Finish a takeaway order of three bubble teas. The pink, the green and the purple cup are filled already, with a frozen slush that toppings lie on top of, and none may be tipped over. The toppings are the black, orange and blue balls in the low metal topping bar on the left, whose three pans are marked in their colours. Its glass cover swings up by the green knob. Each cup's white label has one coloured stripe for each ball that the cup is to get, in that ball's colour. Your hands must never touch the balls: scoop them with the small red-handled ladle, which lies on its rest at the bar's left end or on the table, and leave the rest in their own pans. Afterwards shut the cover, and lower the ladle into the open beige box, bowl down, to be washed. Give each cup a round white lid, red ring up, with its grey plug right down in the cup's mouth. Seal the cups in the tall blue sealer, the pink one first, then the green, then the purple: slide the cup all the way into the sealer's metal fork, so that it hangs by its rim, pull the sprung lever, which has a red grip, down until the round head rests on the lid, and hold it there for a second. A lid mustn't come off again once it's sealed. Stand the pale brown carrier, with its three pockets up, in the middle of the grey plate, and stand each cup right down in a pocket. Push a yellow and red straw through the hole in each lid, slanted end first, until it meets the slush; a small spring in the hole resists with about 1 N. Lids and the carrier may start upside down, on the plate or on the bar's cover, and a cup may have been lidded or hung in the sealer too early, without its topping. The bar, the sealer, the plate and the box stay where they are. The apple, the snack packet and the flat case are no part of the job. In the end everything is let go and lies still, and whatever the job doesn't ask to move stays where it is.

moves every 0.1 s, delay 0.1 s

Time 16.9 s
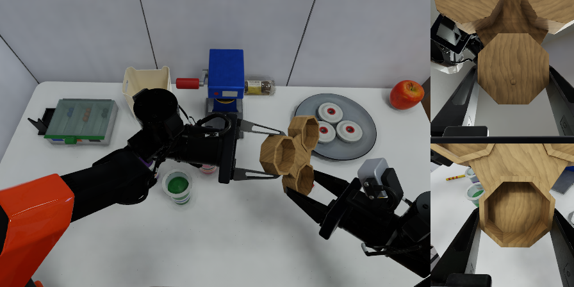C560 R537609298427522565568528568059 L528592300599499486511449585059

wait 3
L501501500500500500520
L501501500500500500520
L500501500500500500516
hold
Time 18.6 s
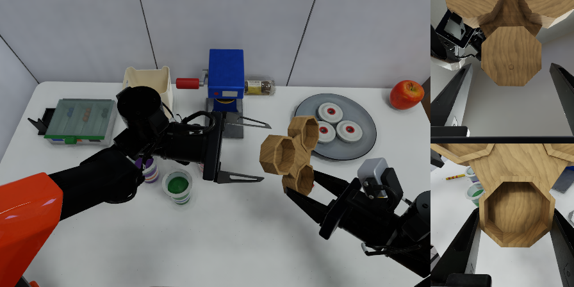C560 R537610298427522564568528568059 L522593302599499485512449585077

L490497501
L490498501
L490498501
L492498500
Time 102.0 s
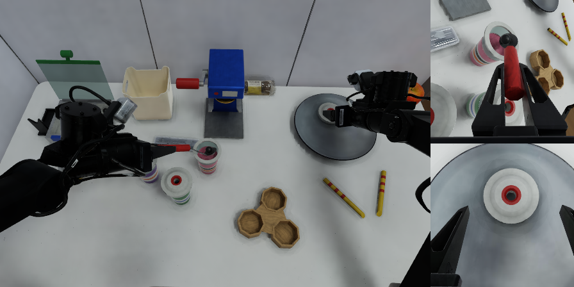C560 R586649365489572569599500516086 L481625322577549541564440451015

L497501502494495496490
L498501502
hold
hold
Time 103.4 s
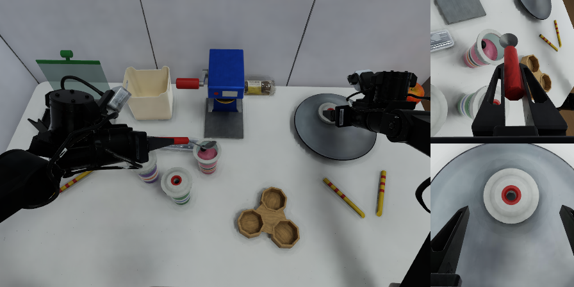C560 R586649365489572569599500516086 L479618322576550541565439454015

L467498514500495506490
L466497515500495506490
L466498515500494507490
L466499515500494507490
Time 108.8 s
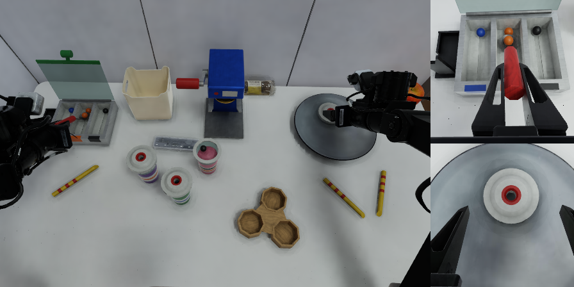C560 R586649365489572569599500516086 L409639347503554584600501496015

L499463498506500500490
L499478499504499500490
L499494499
hold
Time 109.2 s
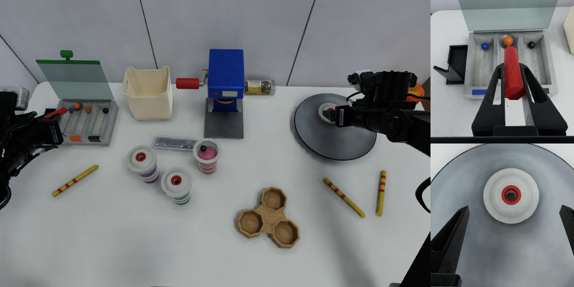C560 R586649365489572569599500516086 L409629346503549587600501496015

hold
hold
hold
hold
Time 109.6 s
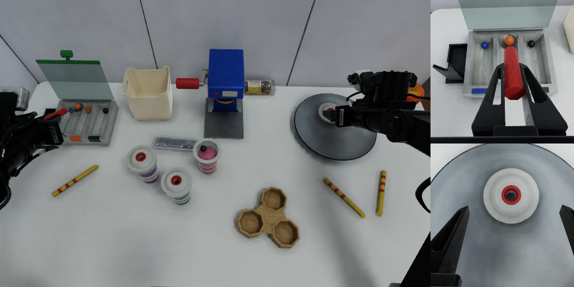C560 R586649365489572569599500516086 L409629346503549587600501496015

hold
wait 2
R498510505 L513495496500506500490
R495519510 L525491493500512500490
R494525512 L532485491501515501490
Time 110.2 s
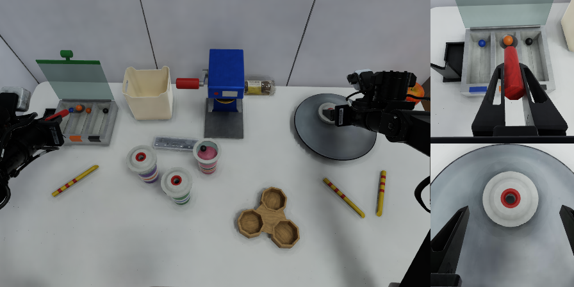C560 R586651368490571570599499515086 L412630345509551586599500490015

R495525511 L533482490502516501490
R495518508 L534482489502516500490
R496511507 L533483489502516500490
R497505504 L533484489502516500490
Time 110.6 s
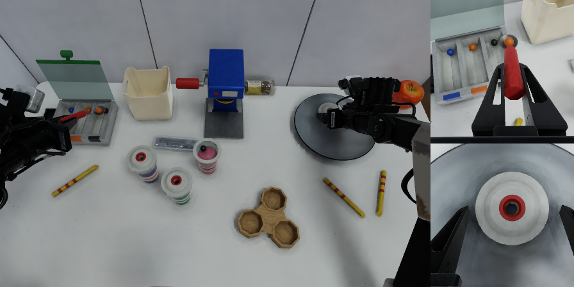C560 R586659371489572569599500515086 L423625341525550583596501471015

R498500502 L533484489501516500490
R498499500500501500460 L534485489501516501490
R498499500500501500460 L534485489502517500490
R497499500500500500460 L535488488501517500490
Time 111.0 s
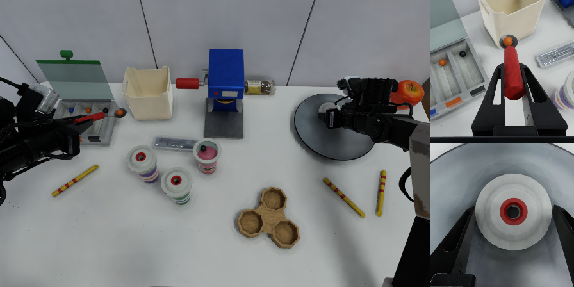C560 R586660371490572569599500514069 L438619336545549574585501448015

R497499500500499500460 L534491488501517500490
R498499501500500500460 L535493488501517500490
R499499501501500500460 L535496488501517500490
L536499488500518500490
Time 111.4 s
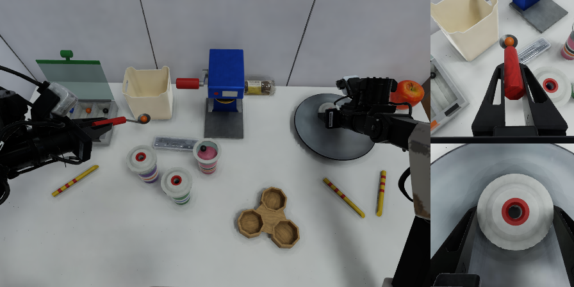C560 R585659372490572569599500515069 L451616331561548563571502430015

L535502489500518500490
R500486499 L534504489500517500490
R500472499 L533505489499516500490
R500472502 L523503493499511501490
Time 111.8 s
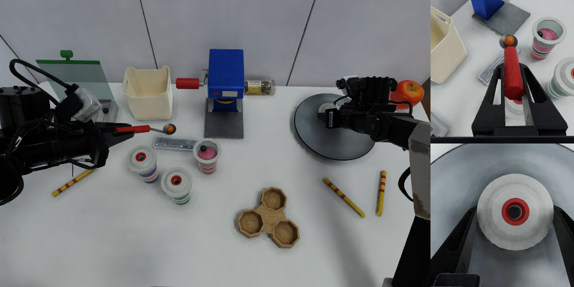C560 R585658370490574566599500515069 L463617326574548548554502416015

R500479504 L520503494500510501490
R500494501 L521502493500510500490
L521503493499510500490
L515502495500508500490
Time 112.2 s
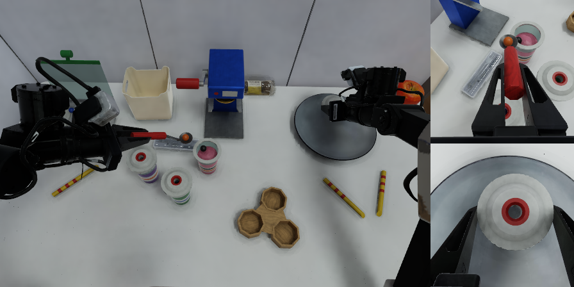C560 R585652371490572569599500515069 L471617324579549538543502410015

L513502496500506500490
L511502497500505500490
L511501496500505500490
L510501497500505500490
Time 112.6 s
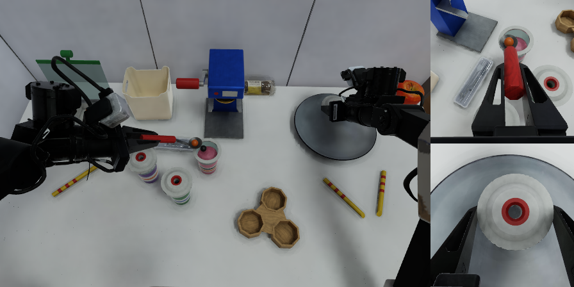C560 R585652371490572569599500515069 L474617323581549533537502407015

L509501496500505500490
L509502497500505500490
L509502497500505500490
L506501498500503500490
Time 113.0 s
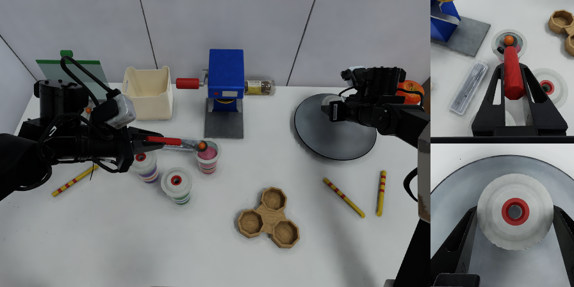C560 R585652371490572569599500515069 L477617321583549529532502405015

L503501499
hold
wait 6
L504507503494497497490
L508514506489494495490
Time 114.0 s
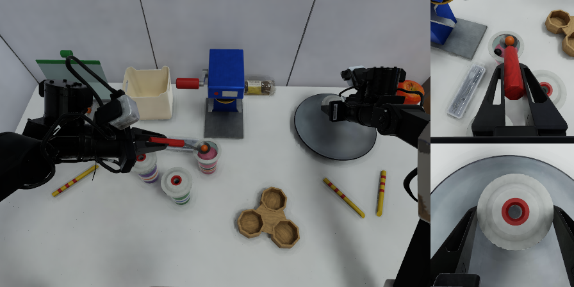C560 R585652371490571569599500515069 L479618322583548528532499405015

L505517506486493495490
L501515505485492495490
L498509505485491495490
L498506504485491495490
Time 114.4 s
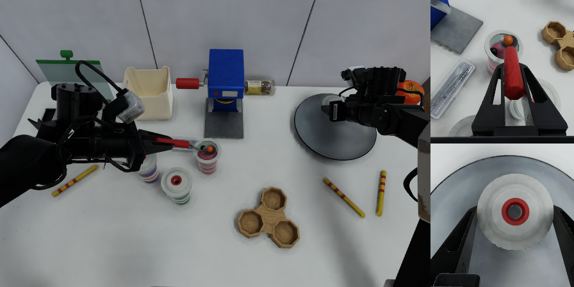C560 R585652371490571569599500515069 L480623323584547527541477412015

L497504504485491495490
L497504503485492495490
L497504503485492495490
L497504504485491496490
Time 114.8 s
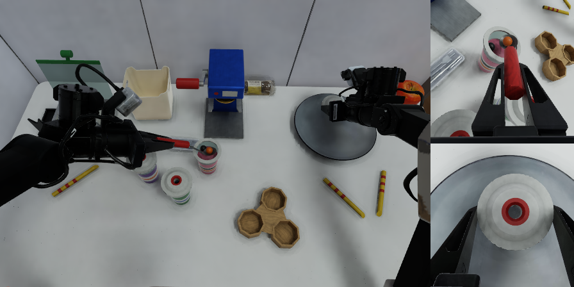C560 R585652371490571569599500515069 L480624324584547526548458423015

L497504504485491496490
L497503504486491495490
L496503503487491496490
L496503503488492496490
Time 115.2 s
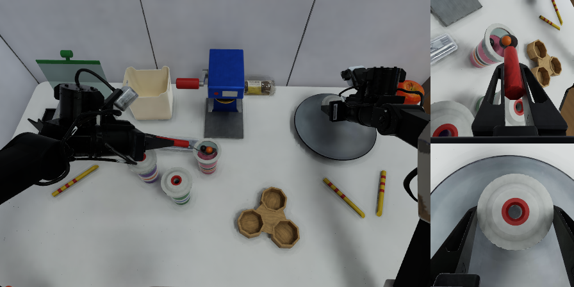C560 R585652371490571569599500515069 L479624325584547527553440440015

L497502501493496498490
L498502501
hold
hold
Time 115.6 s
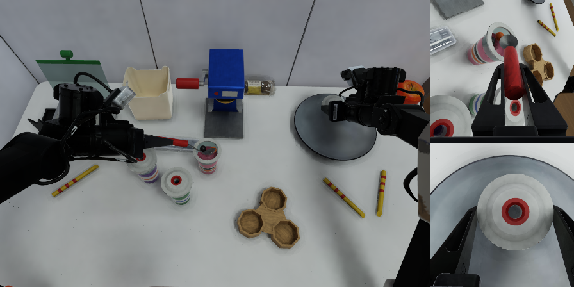C560 R585652371490571569599500515069 L479625326584547527554434448015

L500485500502501501490
L501469499506503502490
L502474500506502501490
L500486500503500500490
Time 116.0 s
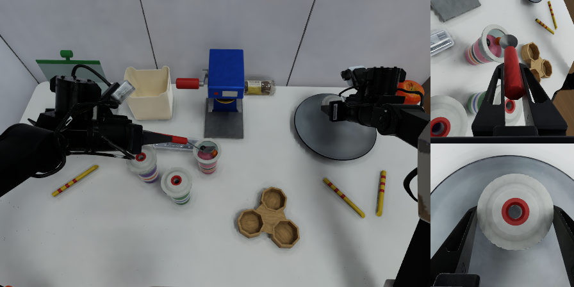C560 R585652371490571569599500515069 L479618326584547527553437443015

L500498499
hold
hold
hold
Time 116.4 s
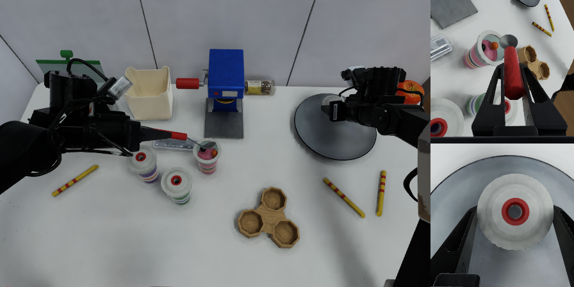C560 R585652371490571569599500515069 L479617326584547527554437443015

R489496495 L495494507503496504490
R478491489 L489489515505491509490
R468487485499498500490 L487484520507489510490
R467483484 L487482521508489511490
R469485484 L486483521507488511490
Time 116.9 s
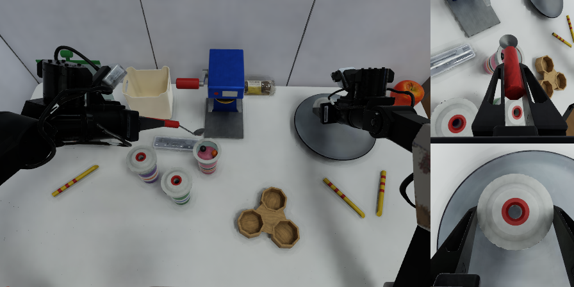C560 R575648367489572568599500515069 L474613333571556543570451449015

R468487483 L487483521507488511490
R468487482 L487485521506488511490
R468487482500498500490 L488486521506489511490
R468486483 L487490523506489512490
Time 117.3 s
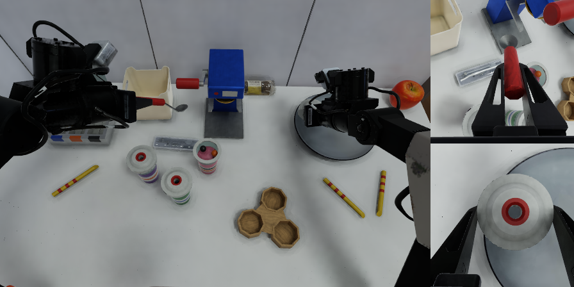C560 R563644361489572568599500516069 L467606342551561561586469459015

R468486483 L486494524506489512490
R468486483499498499490 L485502526505489511490
R468485483 L484509527505489511490
R468483485 L483516527504490510490
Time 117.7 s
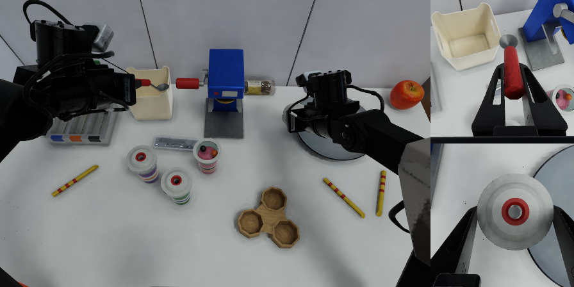C560 R551640354489574566599499517069 L460605352529561573595487473015

R467483485 L484519527504491509490
R467484484 L484521524503491508490
R467485484501498501490 L485521522502492508490
R467487484 L491514513501496505490
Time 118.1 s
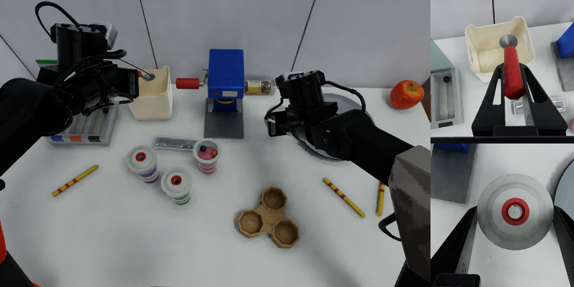C560 R538635349488574567598500518069 L455611361513559580599500484015

R467489484500498500490 L497508505
R466493483 L498503501
R466496483500498500490 L498500501
R466502483499497500490
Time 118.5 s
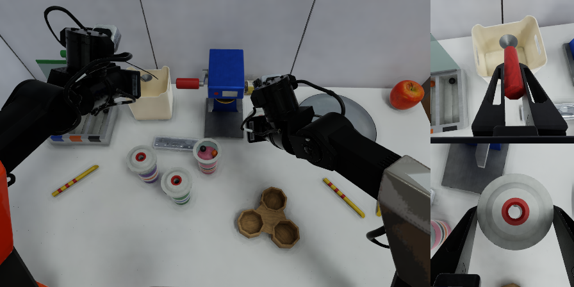C560 R525631342487573567598500519069 L455613362512560579599501484015

R467504484499497500490
R479503490
R482503491
R483503491499500499490
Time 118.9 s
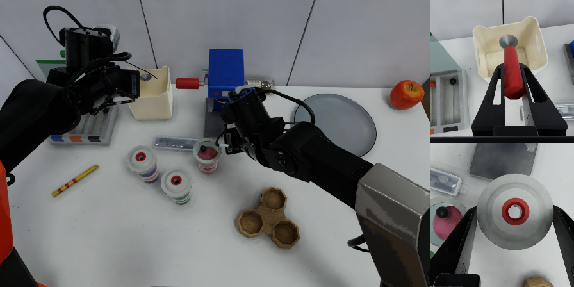C560 R516633338486574566598500521069 L454613363512559580599501485015

R481502491
R485502493500498500490
R490502495
R492502495
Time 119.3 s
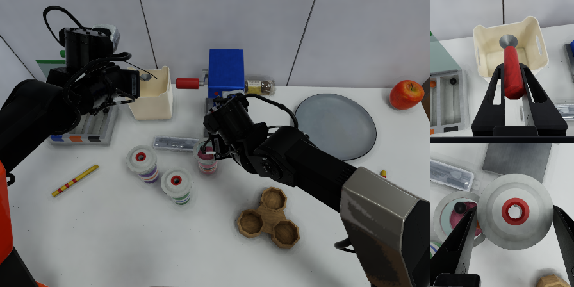C560 R510634335484574565597500523069 L454613363512559580599501485015

R492502495
R492502496
R493502497
R493501497
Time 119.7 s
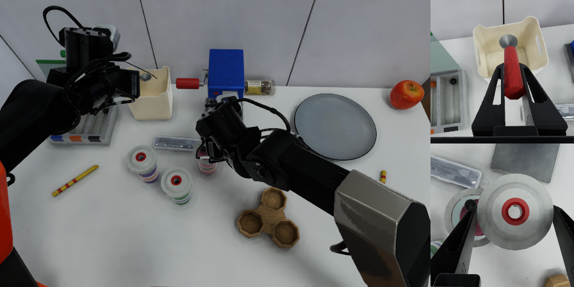C560 R507635334484574565597501523069 L454613363512559580599501485015

R493501496499499500490
R495500497
R498500499
hold
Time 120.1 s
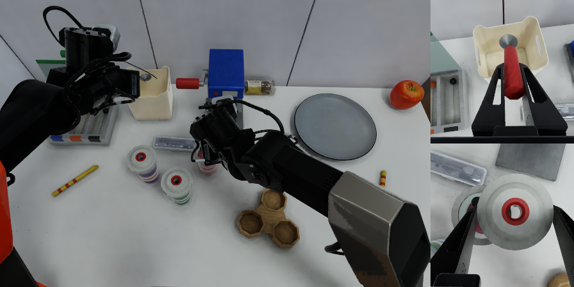C560 R505635333484575565597500524069 L454613363512559580599501485015

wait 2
R497500499
R494500498
R493500497
R493501497
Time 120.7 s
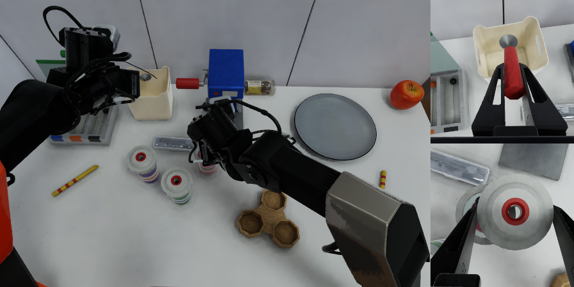C560 R503635332483575564597501524069 L454613363512559580599501485015

R494500498
R495500498
R494500498
R494500498
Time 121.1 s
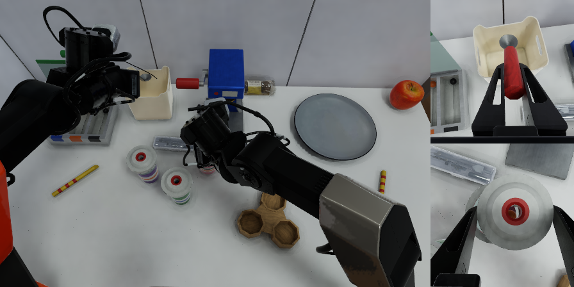C560 R501635331483575564597501524069 L454613363512559580599501485015

R494500498
R494500498
R493500497
R494500498
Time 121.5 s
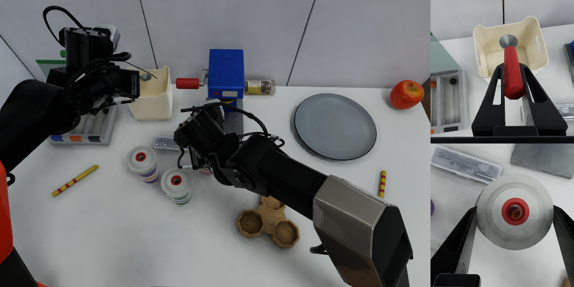C560 R499635330483575564597501524069 L454613363512559580599501485015

R495502498
R496504499
R498507499
R500508500
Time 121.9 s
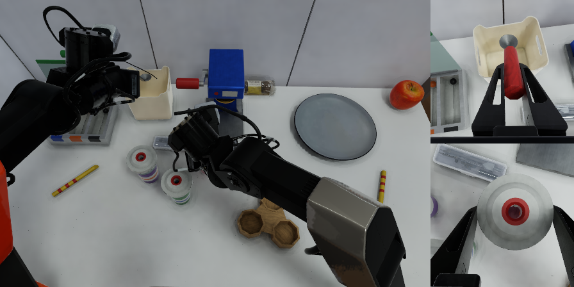C560 R497636330483575564597501524069 L454613363512559580599501485015

R501508499
R501508500
R501507500
R501507500
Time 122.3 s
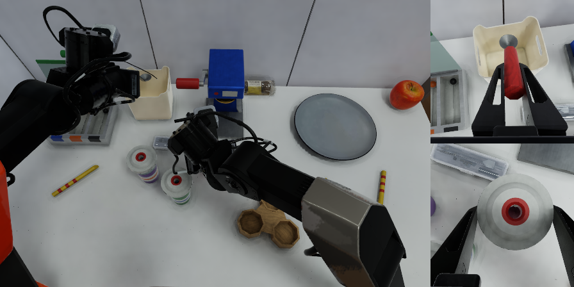C560 R497640330483575564597501524069 L454613363512559580599501485015

R501507500
R500500500
R500500500500500500490
hold
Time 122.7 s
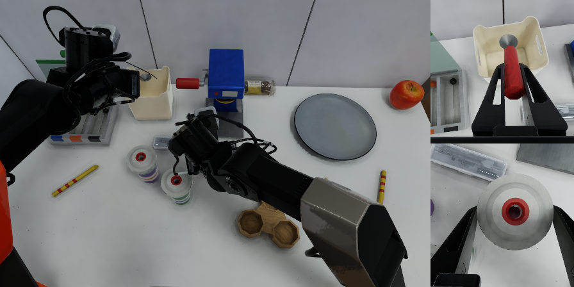C560 R497640330484575565597501524069 L454613363512559580599501485015

hold
R501502499
R501502499
R501501499500500500519 L502511507495500500490
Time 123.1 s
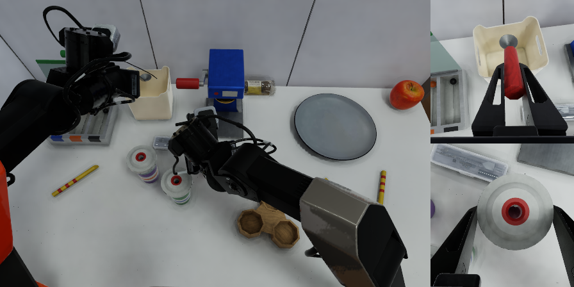C560 R497640330483574565597501523069 L454613363512559580599501485015

R500501499500500500519 L503522514490501501490
R500501500499500499515 L503533520486501502490
L503543521485501502490
R500485496 L503542518487500502490
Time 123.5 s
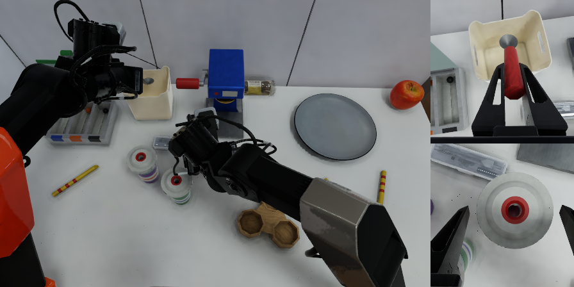C560 R497640330484574565597501524086 L455620368512569571599500483015

R503471491 L502540513489500502490
R501471492 L502529508493500501490
R510483489501497502495 L501523504496500500490
R520499484500494500495 L500518502
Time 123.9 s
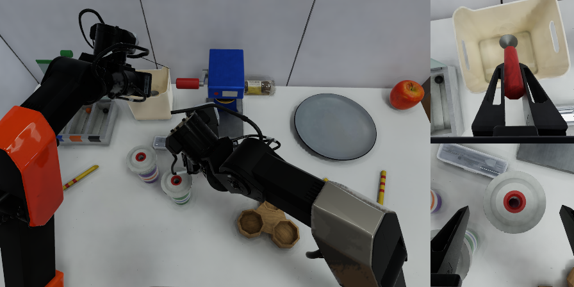C560 R497632327481574565597502525084 L456631371511576564599501483015

R530508478498493498500 L499511500
R531508477498494498500 L500504499
R532508477498494498500 L501498500500500500522
R530507476498493498500 L501498500500500500522
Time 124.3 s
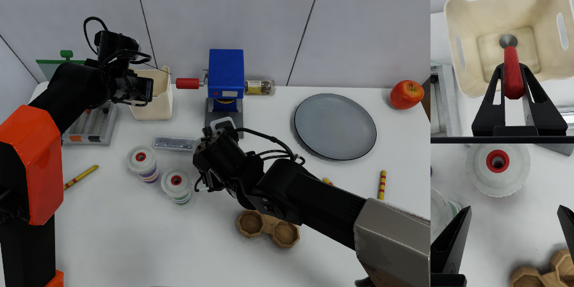C560 R507635317476576560593501536082 L455634371510577563599501483019

R530508477498493498500 L501499500500500500517
R530507477498493499500
R531508477498494499500 L501489492
R531507476498494498500 L501476484
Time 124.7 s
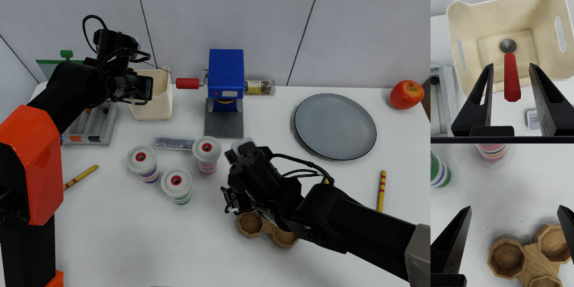C560 R518639307471578555589500546082 L455634370510578562599501483035

R530507476498493498500 L500465482
R529507477499493499500 L500462483
R529507477499494499500 L499475490
R529508477498494499500 L500489497
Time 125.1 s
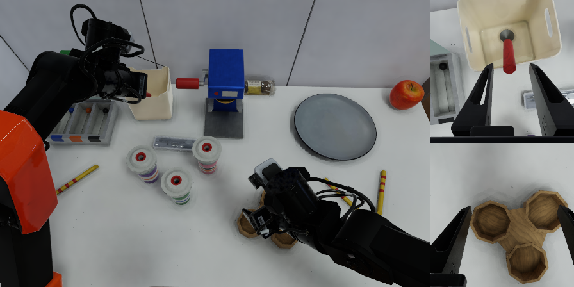C560 R528642297467580550583500556082 L455622364511577563598501483035

R529507477498494499500 L501498499
R528507478499494498500
R519504486499497499500
R516504489499498499500
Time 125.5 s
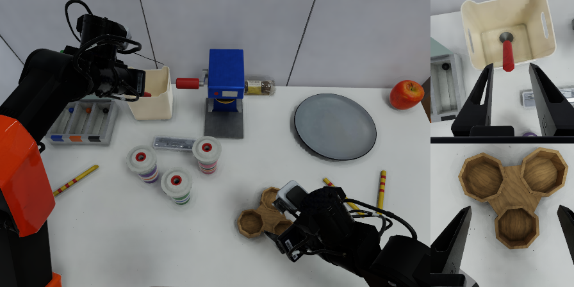C560 R537644288464581545578500563082 L455621364511576564598500483035

R515503489499497499500
R515504489499497500500
R513502491499497500500
R509502495
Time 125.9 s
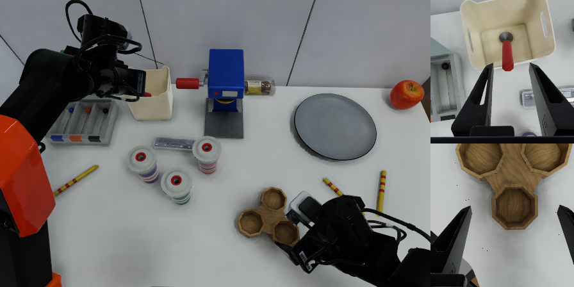C560 R542646284462582542574500567082 L455621364511577563598501483035

R506503497
R505506498500500499500
R505507498
R504506498500499500500
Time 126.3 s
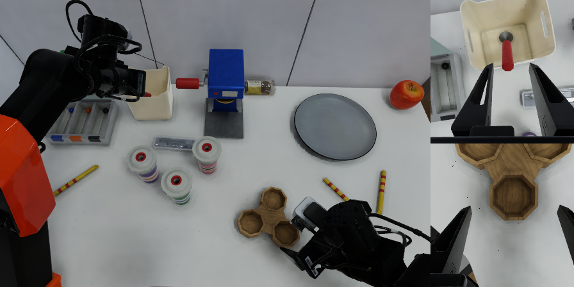C560 R544648283462583542574500567082 L455622364511577563599501483035

R504506498
R504506499500499499500
R503504500
R502501500
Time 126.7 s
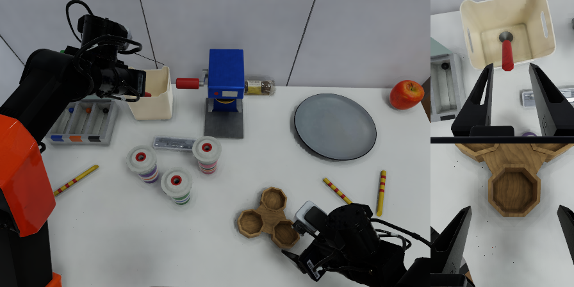C560 R545650282462583541572499569082 L455622364511577563599501483035

hold
hold
hold
R497510504 L485498503503499500515
R493520508 L471496506506498499515
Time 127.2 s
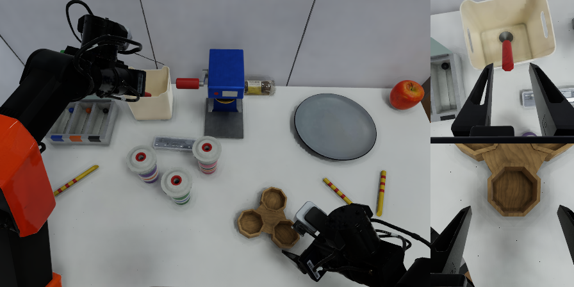C560 R544650283461582542572499569082 L454622365511576564598501483042

R493526507 L460493506507496499508
R494526505 L459487505509496499500
R495520504 L461486505510496499500
R497515502 L460488504509496499500
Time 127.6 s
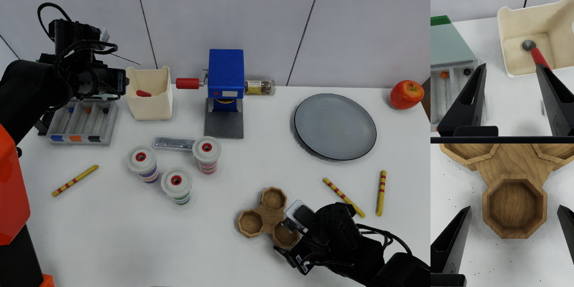C560 R541659286461582541573499569082 L440621368508570571599501487049

R499508501 L460489504509496499500
R500504500 L460489505509496499500
R500501500499500500460 L461490505509496499500
R500501500499500500460 L460490505509496499500
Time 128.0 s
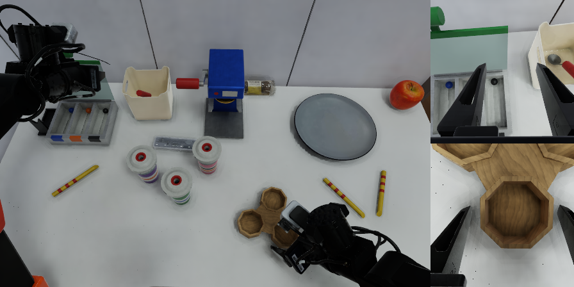C560 R541661286461583541573500569067 L426618371506561579600500492049

R499501500500500500460 L460491505508496500500
R499501500500500500460 L460491505508496500500
R500501500500500500460 L469495511507497500500
R501501500500500500460 L476500516505497500500
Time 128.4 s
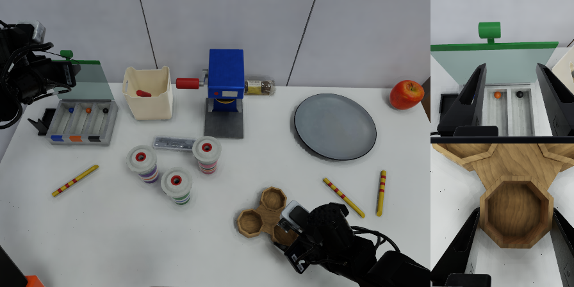C560 R541661286461582541572500569059 L412615374502552585600500497049

L488502513
L495505506
L498501502
R500492500 L498499500
